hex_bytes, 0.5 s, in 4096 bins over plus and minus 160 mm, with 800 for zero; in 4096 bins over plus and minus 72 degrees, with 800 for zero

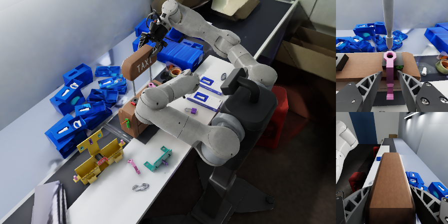R -112 754 980, -53 44 -73, -81 0 59, 60. L -60 983 973, -60 65 46, 61 0 79, 34. Camera 1227, 0 77 64, 100 0 0

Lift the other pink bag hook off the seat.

800800800800800800C3C80A7FF805802807801FFF
